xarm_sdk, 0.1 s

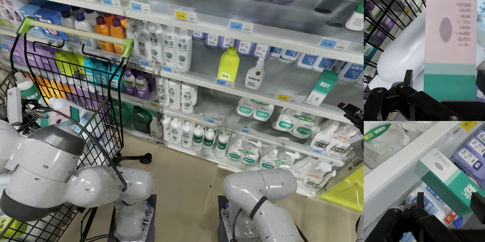R 291 -619 424, 90 21 -37, 13 69 71, 66. L 274 592 358, 46 -54 -71, -89 -25 -39, 88. Camera -311 16 1141, 60 1 -80, 2 -100 0
right.set_servo_cartesian([290.7, -619.2, 424.1, 117.8, 36.7, 120.7])
right.set_gripper_position(632)
left.set_servo_cartesian([274.4, 591.7, 358.2, -151.1, -36.2, -92.5])
left.set_gripper_position(846)

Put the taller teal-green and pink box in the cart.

right.set_servo_cartesian([290.6, -619.4, 424.1, 117.9, 36.6, 120.7])
right.set_gripper_position(635)
left.set_servo_cartesian([257.0, 613.0, 388.5, -150.6, -36.0, -93.3])
left.set_gripper_position(848)
